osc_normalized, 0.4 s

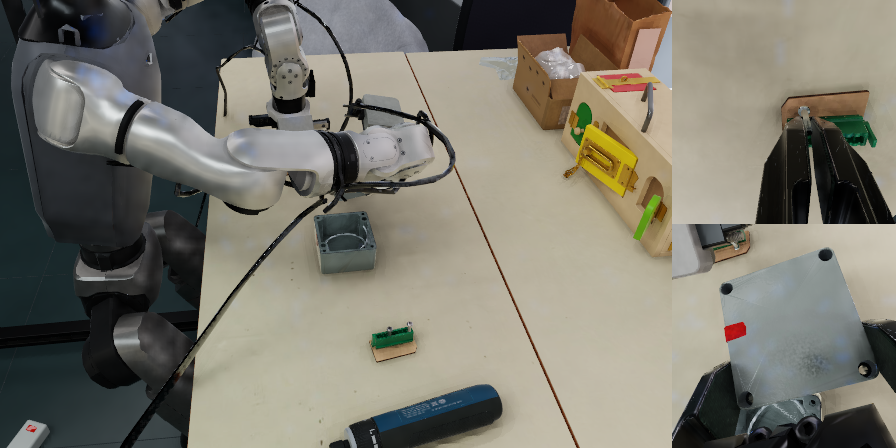R 308 -11 76, -24 66 -71, 95 33 -2, 75. L 216 119 28, -2 10 -99, -99 -16 1, 4. Camera 224 -698 580, 6 76 -65, 100 -8 1

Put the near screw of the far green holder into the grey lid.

[0.000, 0.000, 0.000, 0.000, 0.000, 0.000, -0.50, 0.006, 0.026, 0.200, -0.254, -0.039, -0.005, 1.00]
